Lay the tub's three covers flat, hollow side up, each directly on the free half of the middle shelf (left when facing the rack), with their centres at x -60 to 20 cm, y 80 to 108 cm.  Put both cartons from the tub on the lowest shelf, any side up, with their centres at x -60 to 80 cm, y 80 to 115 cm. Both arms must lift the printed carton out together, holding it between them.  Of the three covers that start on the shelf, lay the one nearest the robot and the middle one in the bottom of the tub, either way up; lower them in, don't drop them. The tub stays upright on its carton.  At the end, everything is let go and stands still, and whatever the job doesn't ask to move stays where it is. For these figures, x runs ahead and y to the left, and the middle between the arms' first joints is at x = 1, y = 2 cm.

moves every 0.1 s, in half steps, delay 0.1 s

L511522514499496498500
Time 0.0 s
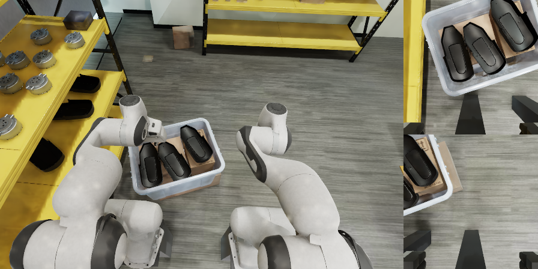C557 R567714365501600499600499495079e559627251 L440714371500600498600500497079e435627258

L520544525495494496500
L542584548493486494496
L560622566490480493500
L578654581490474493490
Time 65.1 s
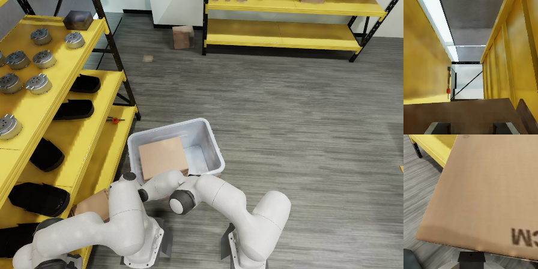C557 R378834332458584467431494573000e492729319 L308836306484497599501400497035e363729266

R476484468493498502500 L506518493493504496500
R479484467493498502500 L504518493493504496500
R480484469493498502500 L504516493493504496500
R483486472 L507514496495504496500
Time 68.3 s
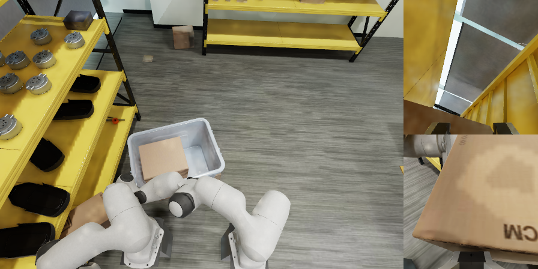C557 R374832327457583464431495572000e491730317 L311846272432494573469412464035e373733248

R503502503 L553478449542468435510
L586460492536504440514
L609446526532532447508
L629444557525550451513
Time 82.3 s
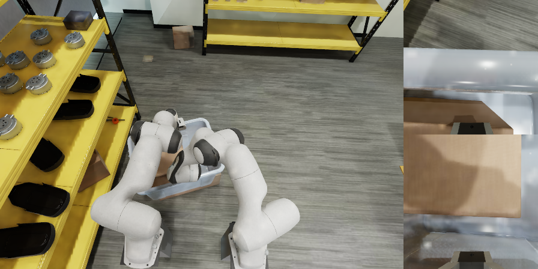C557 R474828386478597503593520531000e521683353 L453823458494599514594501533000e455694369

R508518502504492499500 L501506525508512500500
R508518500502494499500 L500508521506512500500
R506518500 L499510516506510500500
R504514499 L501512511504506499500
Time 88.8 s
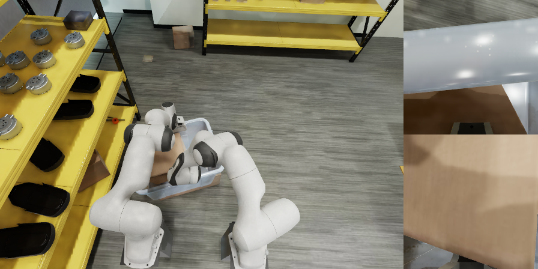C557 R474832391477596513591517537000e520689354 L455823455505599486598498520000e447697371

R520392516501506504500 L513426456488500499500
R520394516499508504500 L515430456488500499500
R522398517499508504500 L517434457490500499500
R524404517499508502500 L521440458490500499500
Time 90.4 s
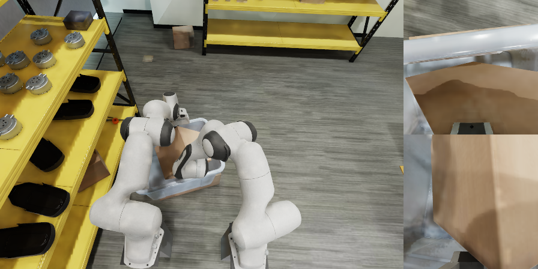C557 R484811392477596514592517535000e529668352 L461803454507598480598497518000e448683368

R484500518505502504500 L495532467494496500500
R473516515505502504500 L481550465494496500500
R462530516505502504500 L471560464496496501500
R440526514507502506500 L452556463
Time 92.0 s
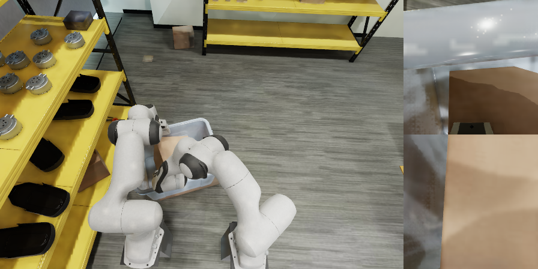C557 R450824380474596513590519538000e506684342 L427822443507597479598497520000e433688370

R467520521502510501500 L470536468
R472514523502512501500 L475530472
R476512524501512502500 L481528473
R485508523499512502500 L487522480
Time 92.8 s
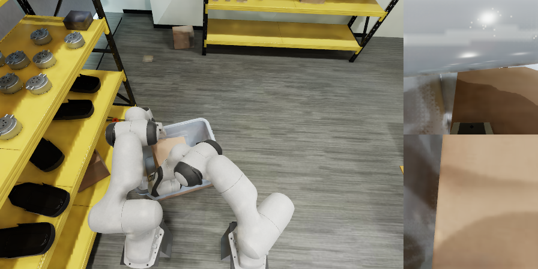C557 R444828378474596515590518539000e501689338 L421826441507598479598497520000e430691371

R498502522499510502500 L497514489
R498502522499510502500 L497514489
R498502522499510502500 L498514487
R498502522499510502500 L498514487
R500502523499510502500 L500512487
R500502523499510502500 L499512489
R500502523499512502500 L499512489
R501502523499510502500 L501512490
R501502523499510502500 L501512490
R501502523499510502500 L501512490
R501502523499510502500 L501512490
R501502523499510502500 L501510490
R501502523499510502500 L501510490
R501502523499510502500 L501510490
R505496512500510500500 L498506501
R508492500501510498500 L494500513
R510488493501510498500 L492496521
R513484483501510496500 L488492528498498499500
R515484484501510498500 L490494528
R519486485499508498500 L492496527
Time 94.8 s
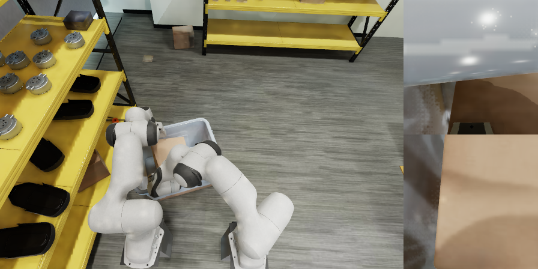C557 R444827378474595516591518539000e500689337 L421826442508597476598497520000e430692371

R528486490499508496500 L512500529
R538486492498508493500 L533504530
R549484496498508491500 L566506538
R557480498500508492500 L589508543501494502500
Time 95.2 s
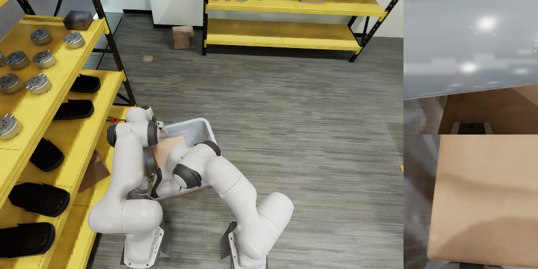C557 R445828379475595518591516539000e499689337 L424826443509597476598496519000e432694371

R559476497500508492500 L599510546501492502500
R559474497498506491500 L599512548503492503500
R550474492498506491500 L572510544504492501500
R544474492498504493500 L548508537504492501500
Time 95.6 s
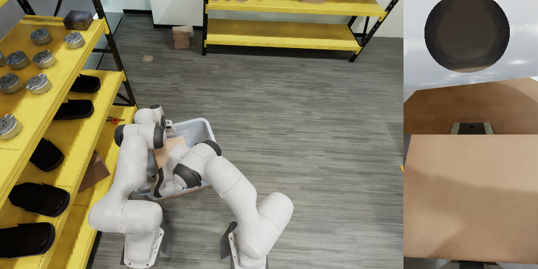C557 R451827381478596520592513538000e500688337 L442828447508596475598496519000e438698371

R533476487497504495500 L518504530504492501500
R527478485495504494500 L500500527504492501500
R523480484495504496500 L493498523504492501500
R523480484495504496500 L494496521504492501500
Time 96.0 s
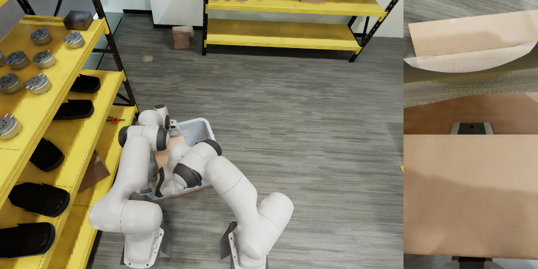C557 R452827381479596521592512538000e500687337 L445829448508596475598496519000e440700372

R522480483495504496500 L492494521504492501500
R522480483495504496500 L492494521504492501500
R521482485497504497500 L493496517504494501500
R517488486497504497500 L495498511
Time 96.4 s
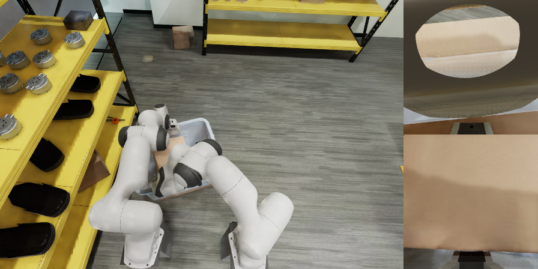C557 R453826381480596520592511538000e500685337 L445828450508597476598497520000e440701372

R511494491 L498500506
R504502493
R501504498
R498506501
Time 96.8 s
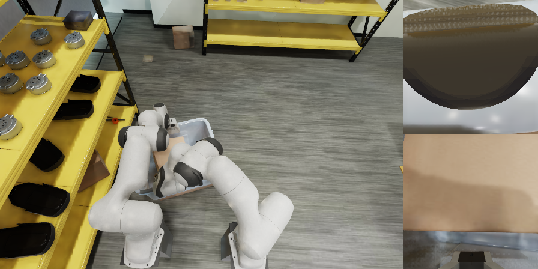C557 R456824379481596519592511536000e501682336 L444828451509597477598496522000e440702372

R497506503
R497506503
R495506503
R495506503
R495506503
R497506503
R497506503
R497506503
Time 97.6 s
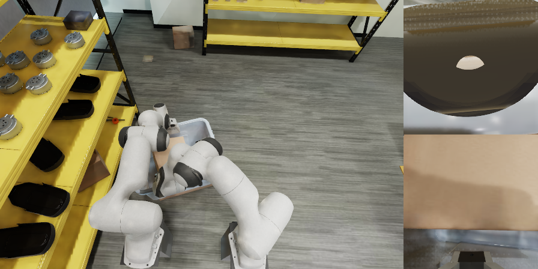C557 R456824379481596519593511536000e500683336 L444828451508597477598497522000e440702372

R497506503
R494508519 L500500485
R490510533 L504500474
R491508539 L504498464
R491506539 L506496458
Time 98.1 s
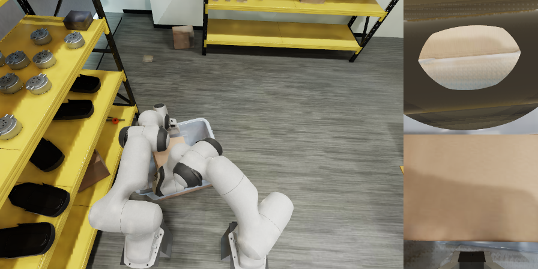C557 R455824382481596519593511536000e500684336 L444829450509597476598497522000e440702372

R492504527 L504490466
R495504515 L504484474
R496502513 L503482476
R498502514 L503482476
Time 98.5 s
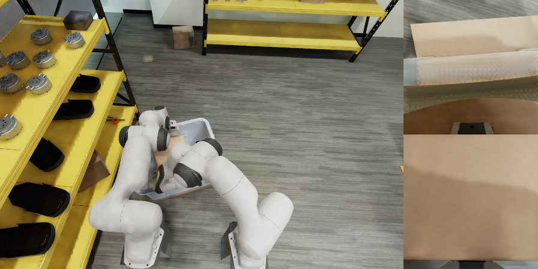C557 R454825384482597518593511535000e500685336 L444830448508597477597497522000e441700371

R498502514 L503484476
R498502514 L504486474
R499502512 L504494474
R499502512 L502504471
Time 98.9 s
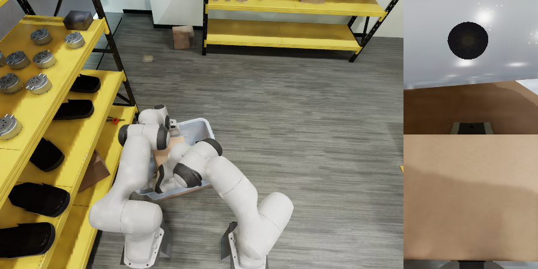C557 R454825384482597518593511535000e500685336 L445827449508597479597497522000e441697371

R498500514 L502512473
R499498516 L502514478
R499498516 L502516478494500498500
R499498516 L504516478494502498500
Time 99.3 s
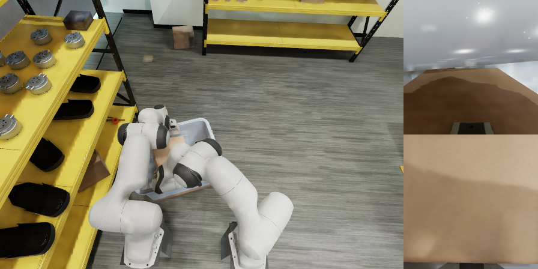C557 R454825383482597518593511536000e500685336 L444826448508598479597497522000e441695371

R499498516 L504516478494502498500
R499498516 L504516478494502498500
R499498516 L504516478494502498500
R499498516 L504516478494502498500
R500482523506496502500 L506500473491508495500
R498464529510494503500 L506482466490516493500
R499442531516490503500 L506460464486526485514
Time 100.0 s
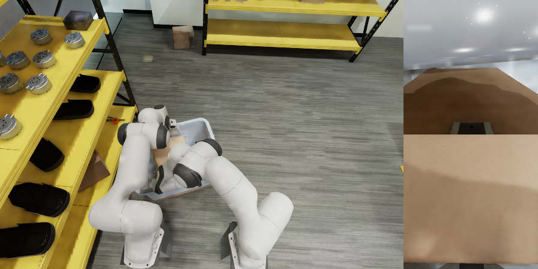C557 R454825383482597518593511536000e500685336 L444826448508598480598497521000e441694371

R502422534522486504500 L509442461482534482505
R507386531526482504500 L508418452480536477506
R514356529528478504500 L506402445480536475500
R522324525526476504500 L500384435481526478508
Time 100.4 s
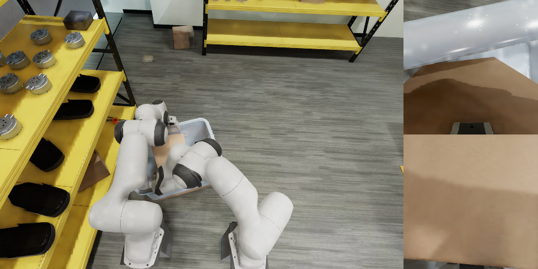C557 R453821384480595523591509540000e500682335 L446815448512597477599490507000e439687370

R527302521524476503500 L499372427483518478508
R532290520522476502500 L497364420487508481508
R536286519520478502500 L496360413488500484506
R537288521518478503500 L494360408488492484508
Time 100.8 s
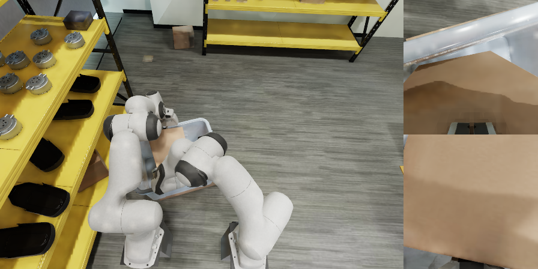C557 R453801383477593528587507548000e504666331 L445794447518596477598481501004e435670365

R539294524516478503500 L492362406490486485507
R538298532516476503500 L485366408491482483508
R536300542518474503500 L478368410492480483505
R528304554519472506500 L466374417494478477506
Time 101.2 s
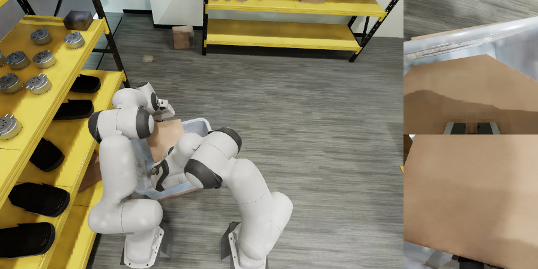C557 R455778380473592528582507557000e514648323 L442770444527595484596475510010e432652354

R523308565521470508500 L459380421497476474505
R517330576522466509500 L454402428499478468505
R513348583522466511500 L455424435502482465500
R510372586522464511500 L460450438503486461500
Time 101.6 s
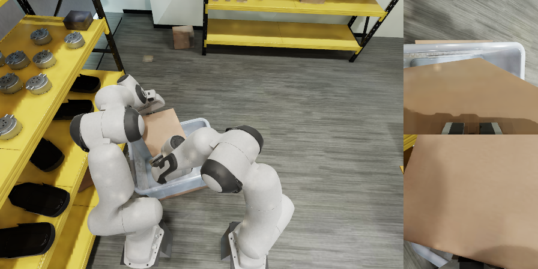C557 R454758381466591526573508568000e526635317 L433748442539592498590463524012e428639342

R507390590521464508500 L468468440504488457500
R503400590521456506500 L470482439509488448500
R494404590519450506500 L472486438515488442500
R481408584519442506500 L470492426523488436500
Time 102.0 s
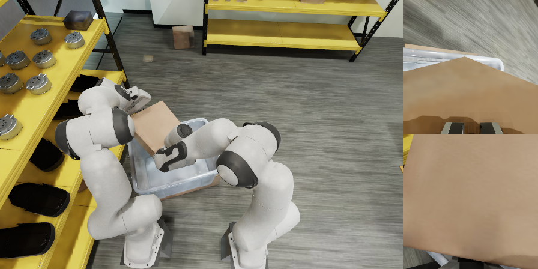C557 R457749387461590520560508580000e537632319 L421739440555582514576443531013e422635335

R471410577518438503500 L468494418530486434500
R453416559518434503500 L463500398533486437500
R436424542515432505500e525510528 L463502385538486442500
R416432517513434506500e516514532 L464502375535488452500
